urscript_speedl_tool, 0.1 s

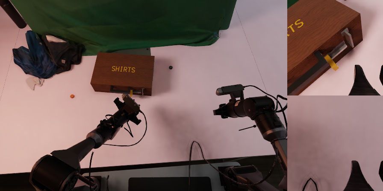R 316 738 269, -4 95 30, 99 0 15, 32. L -57 806 327, 39 61 69, 70 29 -65, 27. Camera 903, -2 91 42, 100 2 0

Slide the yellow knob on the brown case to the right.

speedl(in_tool([0.000, 0.000, 0.000, 0.00, 0.00, 0.00]), a=5) # right
rq_move(172) # right
speedl(in_tool([-0.034, -0.048, 0.033, 0.25, 0.15, -0.64]), a=5) # left
rq_move(186) # left
